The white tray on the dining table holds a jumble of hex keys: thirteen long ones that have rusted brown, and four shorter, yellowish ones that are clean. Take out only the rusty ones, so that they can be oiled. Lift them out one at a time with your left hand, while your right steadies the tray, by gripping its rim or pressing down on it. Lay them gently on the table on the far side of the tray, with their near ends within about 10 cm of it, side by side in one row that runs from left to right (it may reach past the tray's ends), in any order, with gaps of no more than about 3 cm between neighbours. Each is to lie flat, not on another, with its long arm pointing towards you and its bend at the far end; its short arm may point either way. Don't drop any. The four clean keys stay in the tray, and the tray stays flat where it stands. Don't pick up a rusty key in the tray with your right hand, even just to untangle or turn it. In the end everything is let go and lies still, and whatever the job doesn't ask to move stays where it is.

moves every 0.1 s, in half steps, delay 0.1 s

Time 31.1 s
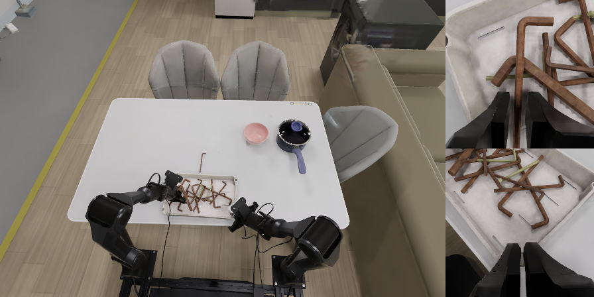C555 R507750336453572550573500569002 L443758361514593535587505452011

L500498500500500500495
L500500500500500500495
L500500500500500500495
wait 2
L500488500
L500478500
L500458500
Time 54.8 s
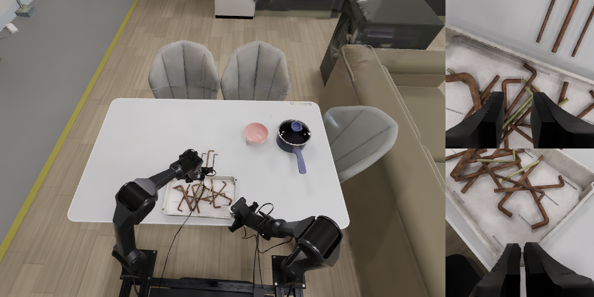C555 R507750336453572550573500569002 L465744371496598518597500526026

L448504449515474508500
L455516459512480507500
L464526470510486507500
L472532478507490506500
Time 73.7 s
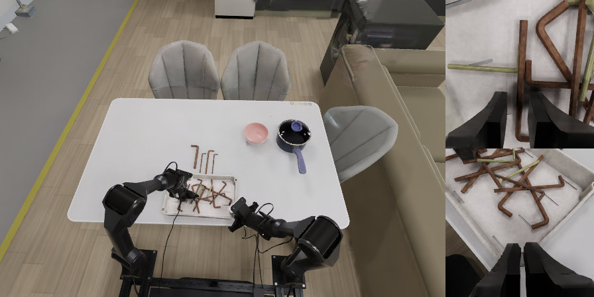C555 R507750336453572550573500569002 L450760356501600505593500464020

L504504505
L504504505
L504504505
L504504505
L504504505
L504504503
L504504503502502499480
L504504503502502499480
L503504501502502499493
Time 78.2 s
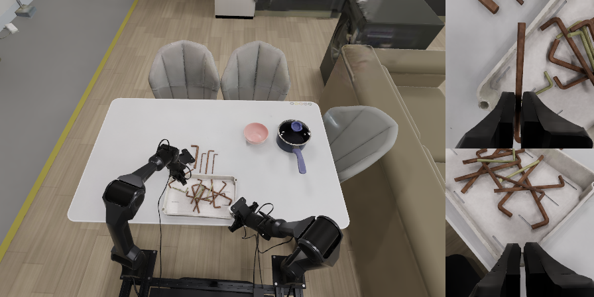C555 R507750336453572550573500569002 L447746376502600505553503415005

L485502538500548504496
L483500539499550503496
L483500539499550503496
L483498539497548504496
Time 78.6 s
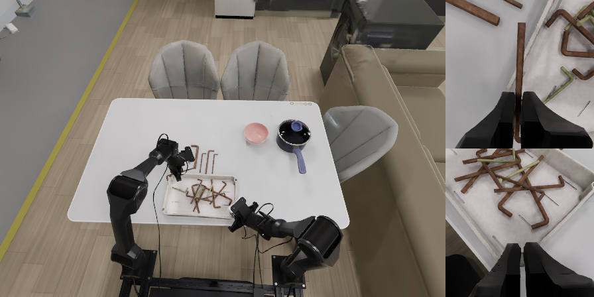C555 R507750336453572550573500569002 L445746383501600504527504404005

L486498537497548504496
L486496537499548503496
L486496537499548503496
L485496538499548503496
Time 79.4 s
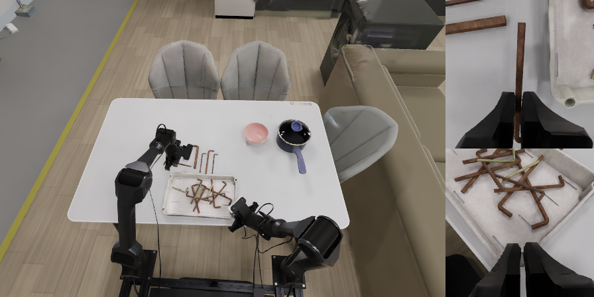C555 R507750336453572550573500569002 L441749396501600503472503404005

L486512535503542501496
L488518530501532502496
L490518522501522502496
L492514517500516500496
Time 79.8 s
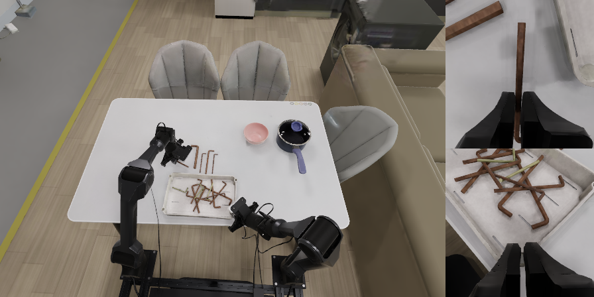C555 R507750336453572550573500569002 L439753402501600504450504413005

L494508511500510500496
L496502506
L497500504500500500496
L497500504
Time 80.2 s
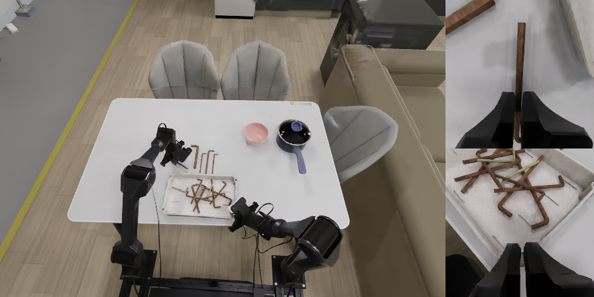C555 R507750336453572550573500569002 L438757403500600502445502417005

L498502505500500500496
L498498505
L498492505
L499486503
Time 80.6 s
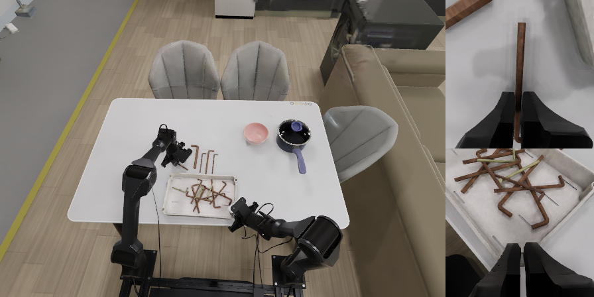C555 R507750336453572550573500569002 L438760403500600500445500417005

L499482503
L499482503
L499482503
L499482503
L499484503
L499486503
L498488501
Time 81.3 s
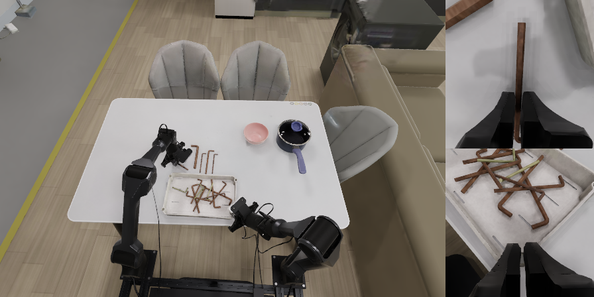C555 R507750336453572550573500569002 L438760404500600501445500417005

L497494499
hold
hold
hold
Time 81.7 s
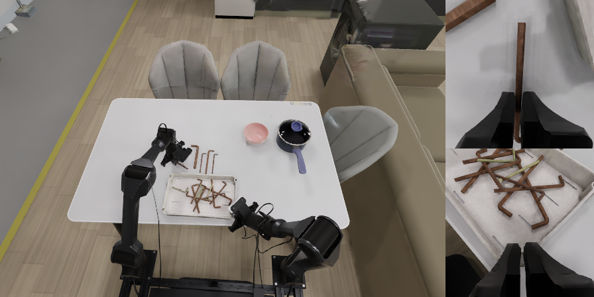C555 R507750336453572550573500569002 L438759404500600501445501417005

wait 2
L500508500
L499512498
L498516496
L498516496
L499514498
L500510500
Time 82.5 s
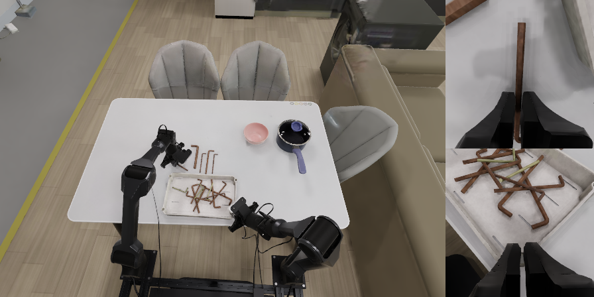C555 R507750336453572550573500569002 L438761403500600501445501416005

L500506500
L500504500
L499504498497500499514
L499504498497500499511
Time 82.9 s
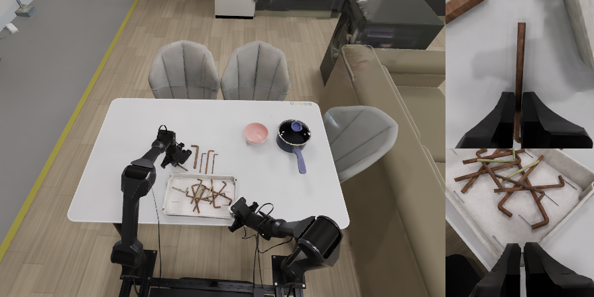C555 R507750336453572550573500569002 L438761403500600501445501416006

L500504500497500499508
L503504501
L503504501
L502504499
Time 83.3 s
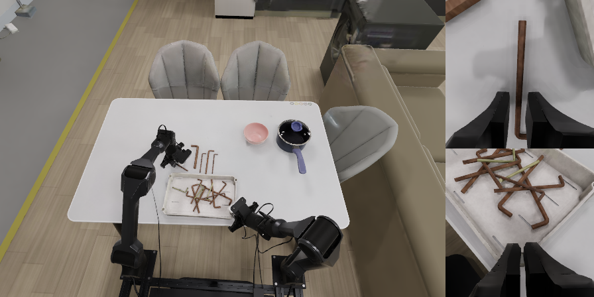C555 R507750336453572550573500569002 L437761403500600501445501416016

L501504497
L501504497
L501486497500500500500
L501470497503500501500
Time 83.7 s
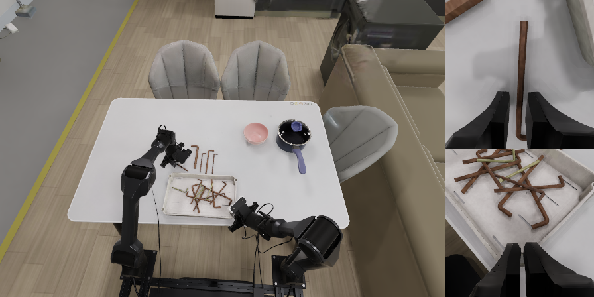C555 R507750336453572550573500569002 L438761403501600501445501416016

L499454498504500500500
L501440502508500498500
L501450502506488499500
L501468502504476498500
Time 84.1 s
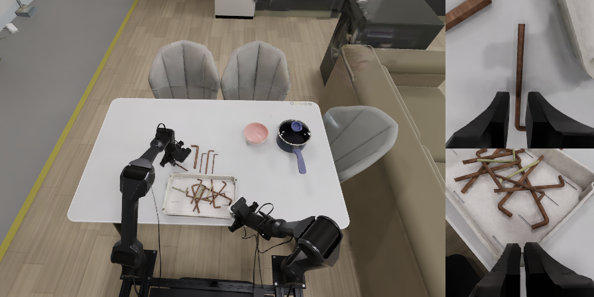C555 R507750336453572550573500569002 L438756403501600502445502416016

L501482502502430495500
L501486502501392493500
L501488502501366493500
L501488502500356491500
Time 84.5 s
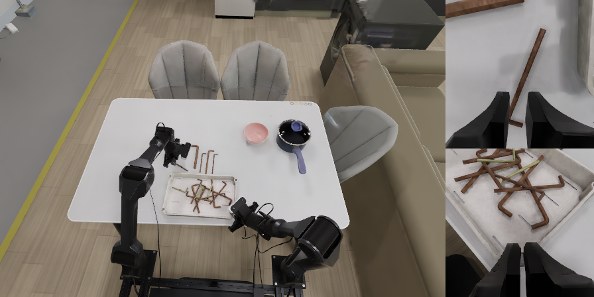C555 R507750336453572550573500569002 L438755403501600502481502402016

L502486504500354491500
L502486504501354493500
L502488504501354493500
L502490504501354493500
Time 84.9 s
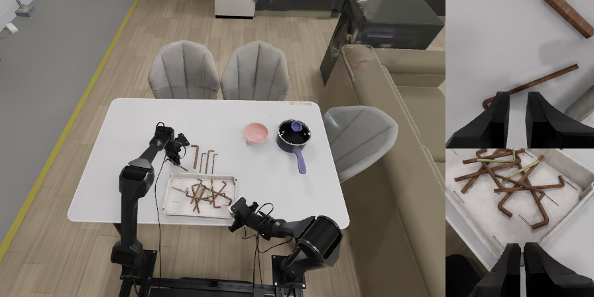C555 R507750336453572550573500569002 L438754403501600502559501419016

L500492504501354493500
L500492504501354493500
L500492504501354493500
L500494504501354493500
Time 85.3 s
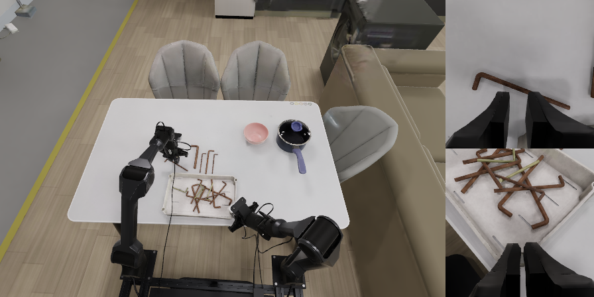C555 R507750336453572550573500569002 L437754403501600502599499488016

L506478499504390494500
L514460496508426498500
L525458488509450500500
L534460482508458503500
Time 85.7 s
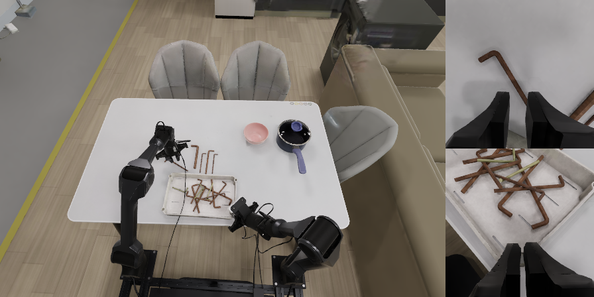C555 R507750336453572550573500569002 L439751403501600503589497546016

L536474477507458506500
L533484476505456506500
L533490476505456506500
L531492477505456506500
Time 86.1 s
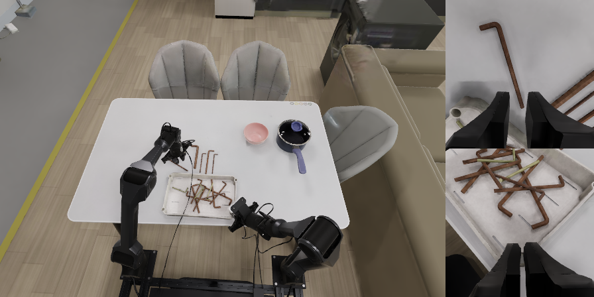C555 R507750336453572550573500569002 L445748399499600505575497566016

L530496479506462508500
L525498482506468508500
L520500486505474506500
L512500492505482506500
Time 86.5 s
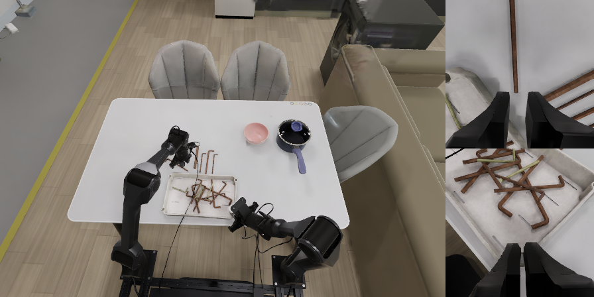C555 R507750336453572550573500569002 L451748395496600505560499580016

L501502497505490506500
L496508500503496505500
L494512501503500505500
L495516503503500505500
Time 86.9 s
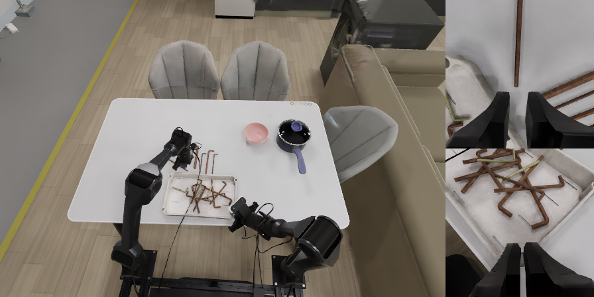C555 R507750336453572550573500569002 L453749394495600504554499584016

L495522503501500506500
L495518503501500506500
L494514501501500506500
L495508503503500505500
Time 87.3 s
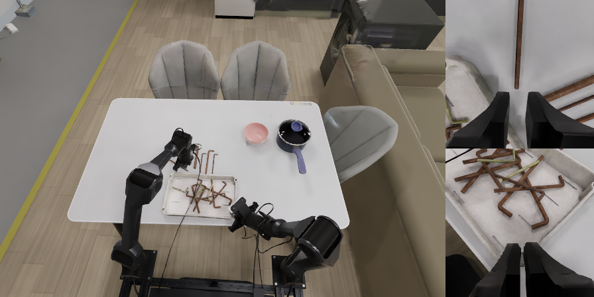C555 R507750336453572550573500569002 L453751394494600504554500584016

L495506503504502505500
L495506503504502505500
L495504503503502505500
L496500502
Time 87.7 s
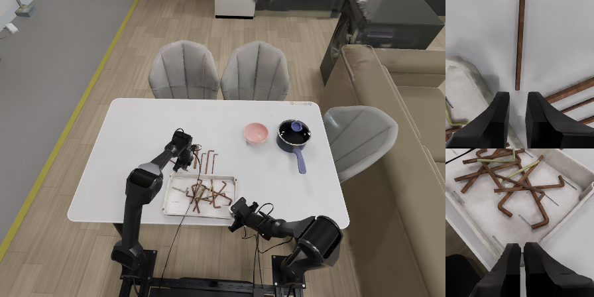C555 R507750336453572550573500569002 L453752394494600504554500584016

hold
hold
hold
hold
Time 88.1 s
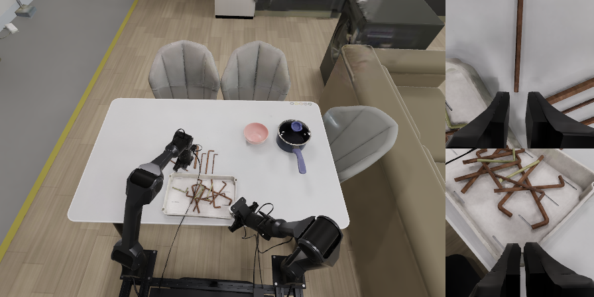C555 R507750336453572550573500569002 L452752394492600505554500584016

L498516501
L496528500
L496526500
L496528502
